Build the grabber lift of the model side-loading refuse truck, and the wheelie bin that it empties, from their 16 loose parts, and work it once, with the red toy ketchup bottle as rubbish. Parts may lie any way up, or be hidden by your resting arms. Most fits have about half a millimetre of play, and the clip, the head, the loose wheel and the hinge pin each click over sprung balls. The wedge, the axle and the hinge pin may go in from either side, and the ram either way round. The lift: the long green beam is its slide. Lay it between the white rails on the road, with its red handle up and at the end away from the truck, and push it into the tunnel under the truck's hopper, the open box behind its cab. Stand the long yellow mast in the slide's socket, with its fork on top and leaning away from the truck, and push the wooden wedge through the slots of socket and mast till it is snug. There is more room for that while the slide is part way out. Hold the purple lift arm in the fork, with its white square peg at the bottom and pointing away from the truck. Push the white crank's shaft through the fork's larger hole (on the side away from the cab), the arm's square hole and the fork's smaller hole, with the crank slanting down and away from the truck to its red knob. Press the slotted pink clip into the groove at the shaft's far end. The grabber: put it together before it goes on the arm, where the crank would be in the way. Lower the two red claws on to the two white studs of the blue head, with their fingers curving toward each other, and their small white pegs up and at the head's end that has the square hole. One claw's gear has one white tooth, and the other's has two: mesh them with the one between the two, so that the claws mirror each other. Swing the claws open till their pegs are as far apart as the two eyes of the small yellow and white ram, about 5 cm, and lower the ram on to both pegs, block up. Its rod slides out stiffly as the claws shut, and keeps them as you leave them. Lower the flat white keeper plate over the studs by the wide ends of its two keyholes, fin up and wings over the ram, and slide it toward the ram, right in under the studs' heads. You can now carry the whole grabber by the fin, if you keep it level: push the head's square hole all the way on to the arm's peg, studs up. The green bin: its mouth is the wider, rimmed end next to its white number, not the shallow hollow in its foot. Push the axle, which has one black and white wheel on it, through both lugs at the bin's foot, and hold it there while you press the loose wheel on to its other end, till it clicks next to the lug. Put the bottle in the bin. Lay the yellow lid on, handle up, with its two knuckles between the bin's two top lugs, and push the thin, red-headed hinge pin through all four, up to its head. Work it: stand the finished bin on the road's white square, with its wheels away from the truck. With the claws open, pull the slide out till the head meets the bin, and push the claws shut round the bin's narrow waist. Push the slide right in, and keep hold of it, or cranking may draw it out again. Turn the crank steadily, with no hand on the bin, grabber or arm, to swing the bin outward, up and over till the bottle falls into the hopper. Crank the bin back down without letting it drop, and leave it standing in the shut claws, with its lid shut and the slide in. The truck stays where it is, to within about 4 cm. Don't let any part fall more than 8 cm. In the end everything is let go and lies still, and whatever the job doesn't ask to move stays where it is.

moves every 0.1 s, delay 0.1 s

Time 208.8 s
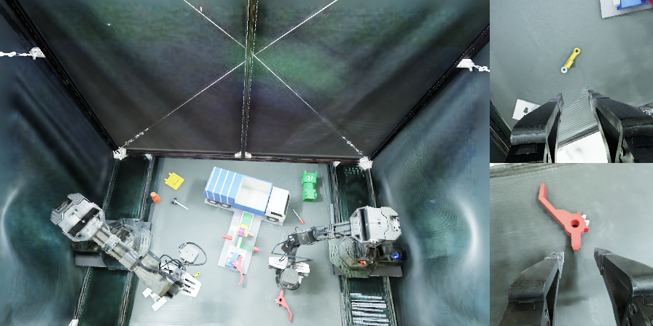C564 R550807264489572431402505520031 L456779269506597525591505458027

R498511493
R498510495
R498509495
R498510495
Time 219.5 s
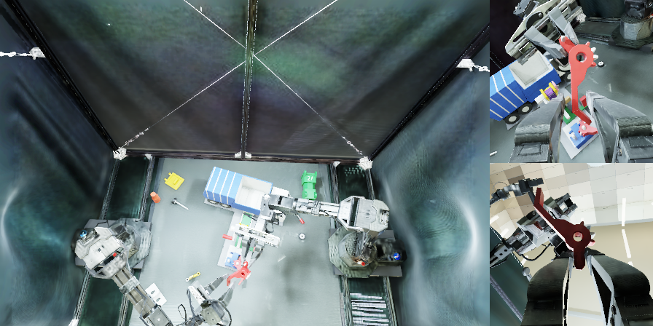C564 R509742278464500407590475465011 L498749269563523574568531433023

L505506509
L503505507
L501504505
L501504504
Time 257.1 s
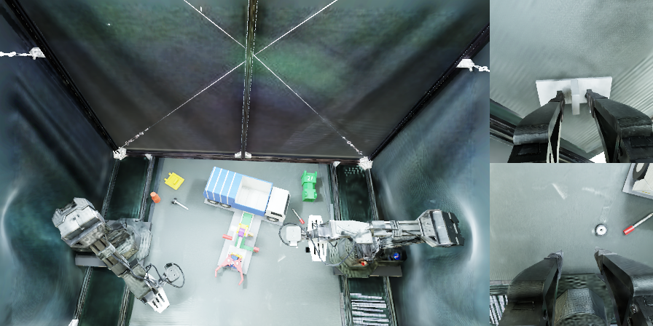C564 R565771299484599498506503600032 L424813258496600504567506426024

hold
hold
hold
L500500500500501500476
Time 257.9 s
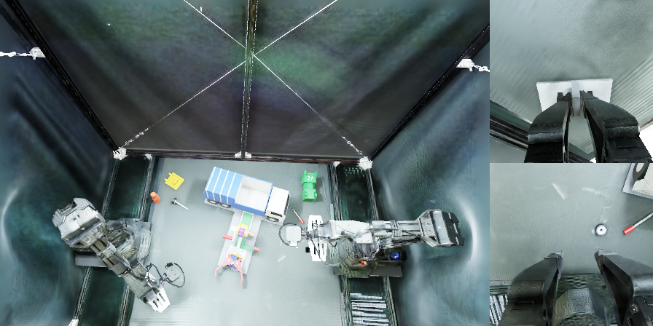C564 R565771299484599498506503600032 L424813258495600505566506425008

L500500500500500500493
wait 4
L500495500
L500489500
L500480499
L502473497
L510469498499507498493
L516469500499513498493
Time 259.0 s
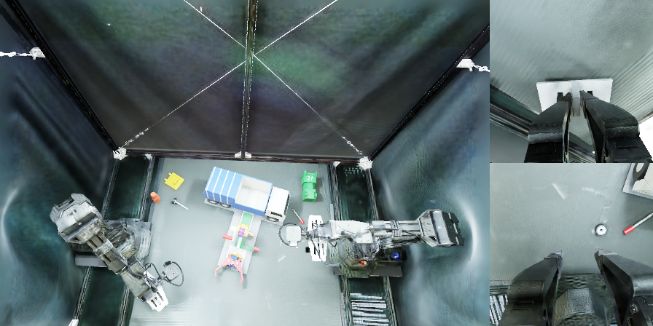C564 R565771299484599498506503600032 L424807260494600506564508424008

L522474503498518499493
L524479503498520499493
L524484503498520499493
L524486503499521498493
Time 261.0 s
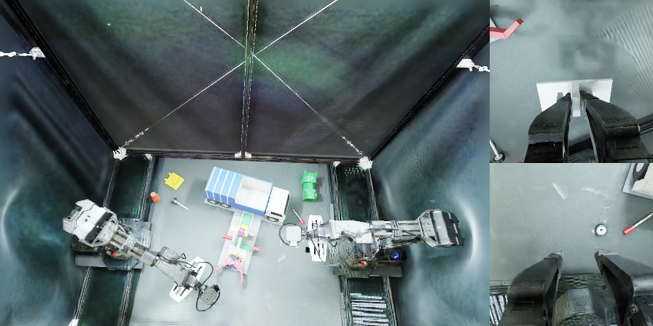C564 R565771299484599498506503600032 L462794275501600506435505425008

L528492505499521498493
L528492505499521498493
L527492506499521498493
L528491506499521497493
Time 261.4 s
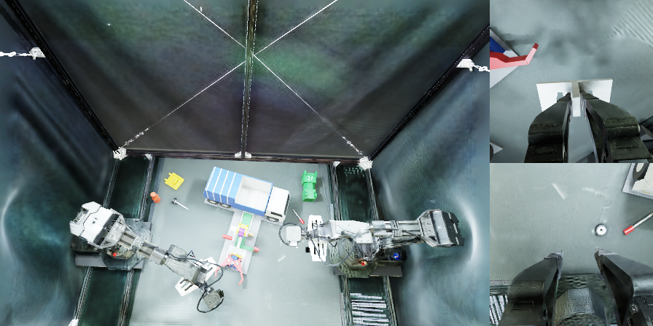C564 R565771299484599498506503600032 L469793278502600505418504443008

L528492506499521497493
L528492505498521497493
L528492505498521498493
L528492505499521498493
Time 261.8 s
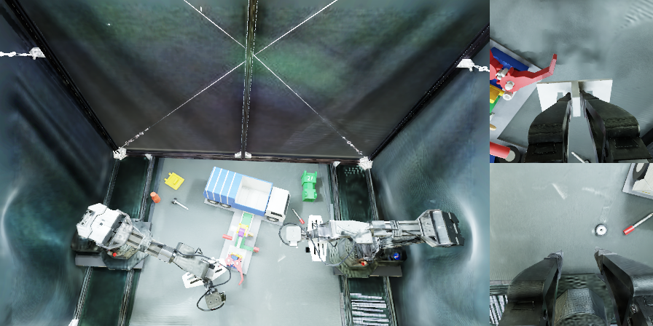C564 R565771299484599498506503600032 L478793281503600503405504468008

L527493505499521498493
L527493505499521498493
L527493505498521497493
L528494506499521497493
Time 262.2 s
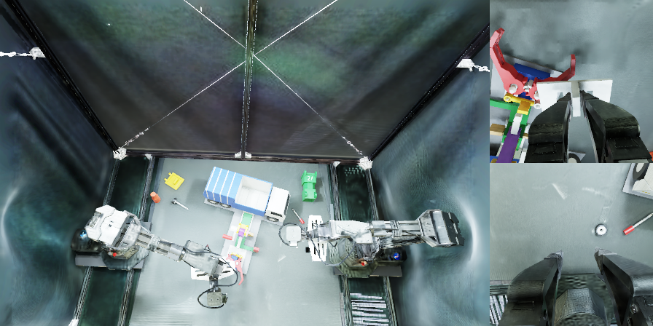C564 R565771299484599498506503600032 L486794283503600502400503495008

L528494506499521497493
L526494505499520497493
L520493503499513497493
L517495502499508497493
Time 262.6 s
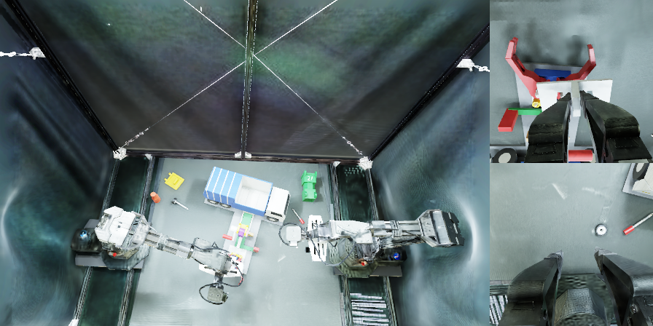C564 R565771299484599498506503600032 L493795285503600501402503519008

L515497501499505498493
L514497501499505497493
L513496500499504497493
L513496500498504497493
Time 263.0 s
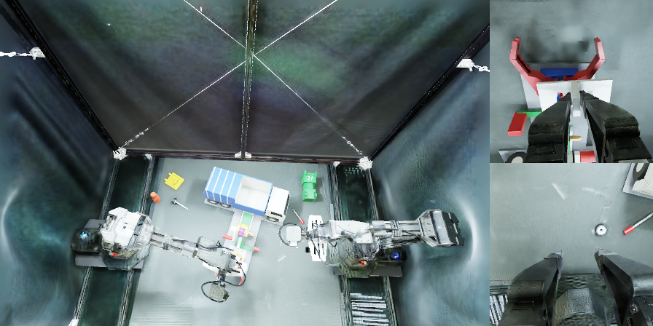C564 R565771299484599498506503600032 L496797286503600500403503526008

L513495500498503497493
L513495500499503497493
L512495499499502497493
L510493498499502497493
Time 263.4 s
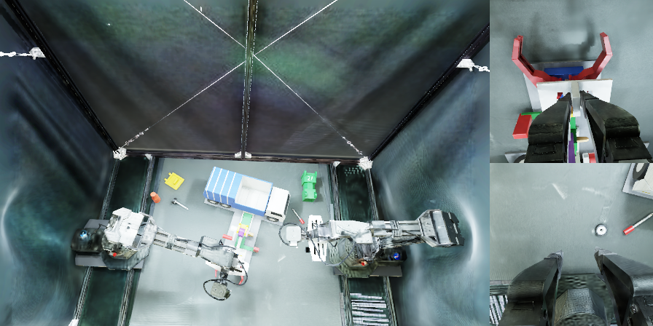C564 R565771299484599498506503600032 L498799287502600500404502529008

L508491498499501497493
L507491498499500497493
L507490498499500497493
L507490498499500497493
L507490497499500497493
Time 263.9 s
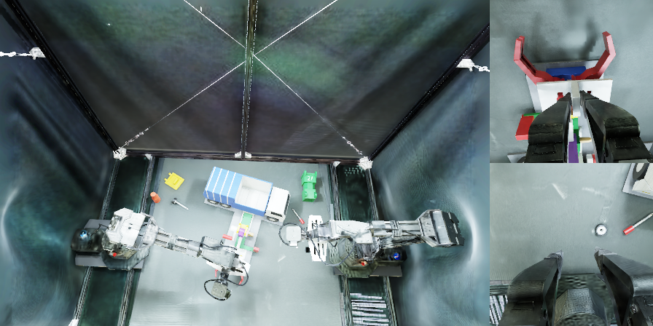C564 R565771299484599498506503600032 L499799287503600500405503530008

L505492498
L503494499
L502495499
L501495500
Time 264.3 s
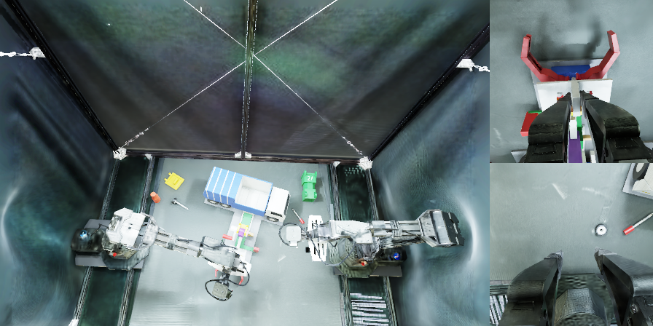C564 R565771299484599498506503600032 L500798286504600499405504529008

L500497500
L501497500
L500497499
hold
hold
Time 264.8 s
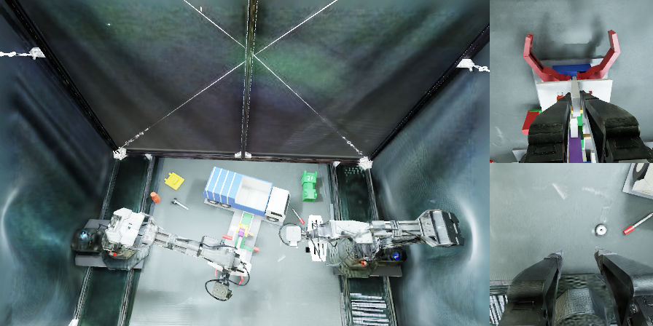C564 R565771299484599498506503600032 L500797286505600499405505529008

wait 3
L500500500
L501500500499500501493
L501502500
L501504501
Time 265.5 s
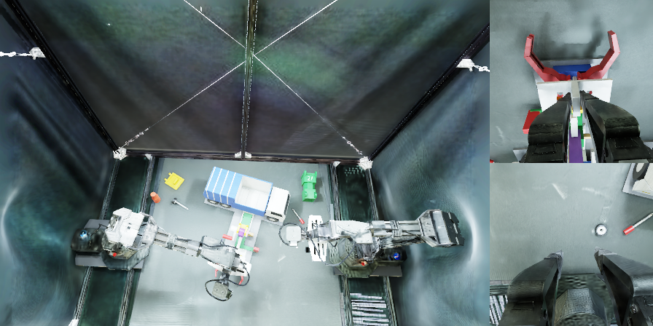C564 R565771299484599498506503600032 L500796286505600498405505530008

L501507502
L501509501
L500509501
L499509501
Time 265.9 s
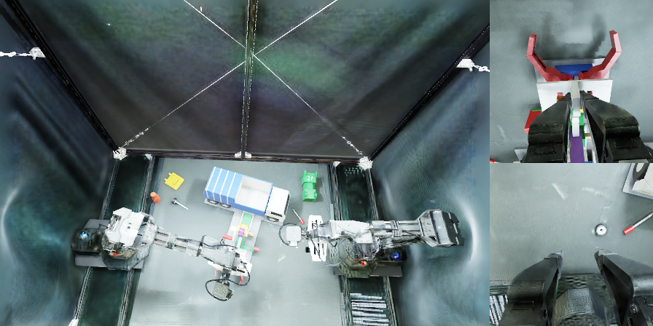C564 R565771299484599498506503600032 L501796286506600498405506529008

L498509501
L498509501
L498509501
L498509501
L498508501
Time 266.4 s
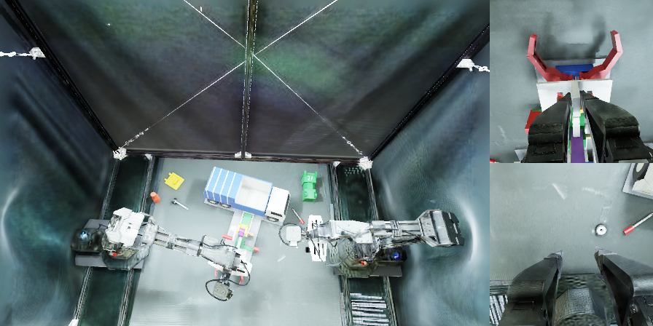C564 R565771299484599498506503600032 L501797286505600498405506529008

L498505501
L499503501
L498503501
L498501501
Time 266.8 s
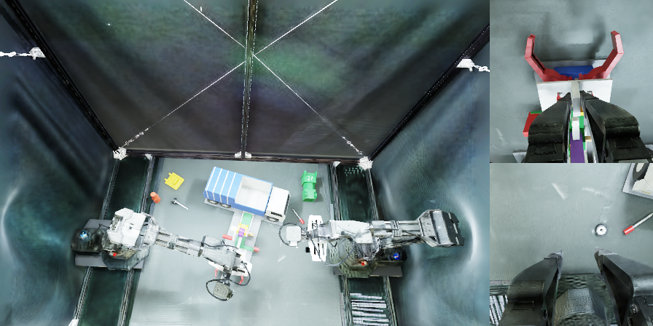C564 R565771299484599498506503600032 L501798286505600498405505529008

hold
hold
hold
L500500499
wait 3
L500501499
L500502499
L500502500
L500503500
L500504499
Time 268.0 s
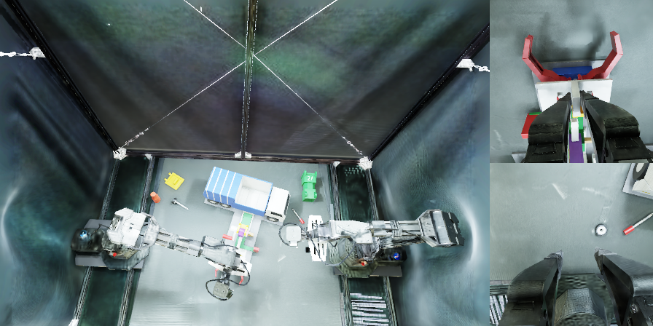C564 R565771299484599498506503600032 L500799286504600498405505529008

L500505499
L499506499
L499507499
L500507500
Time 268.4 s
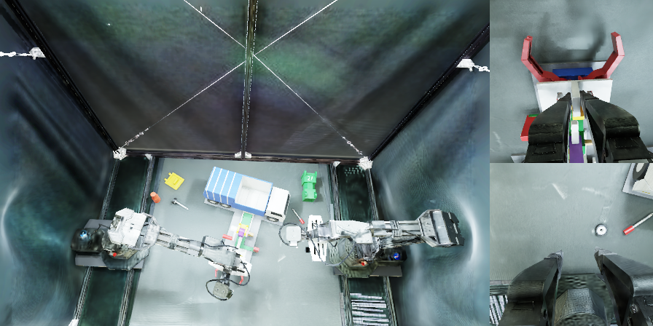C564 R565771299484599498506503600032 L500801286505600498405505529008

L500507499
L500505499
L500503499
L499502500
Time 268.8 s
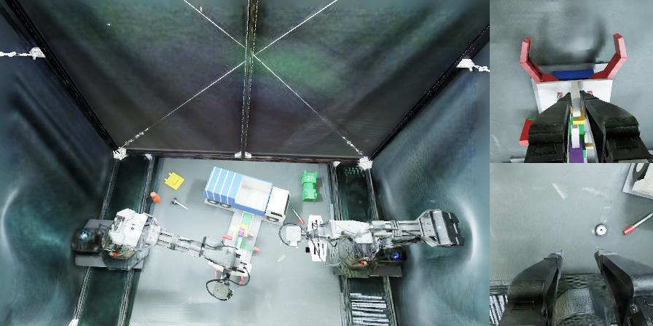C564 R565771299484599498506503600032 L500802286505600498405505529008

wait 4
L501499500501501499493
L501498501
L501498503
L501499504
L501499505
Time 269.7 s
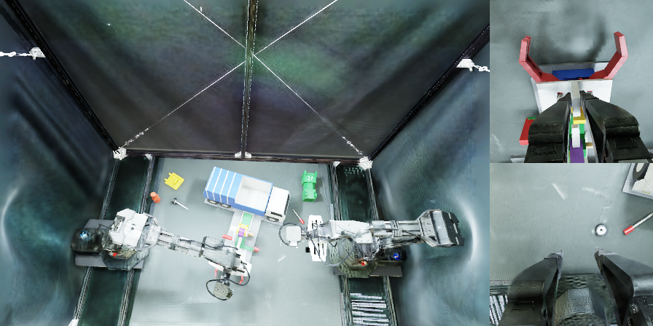C564 R565771299484599498506503600032 L501802287505600499405505530008

L502499506
L503499508
L503498509
L502498509
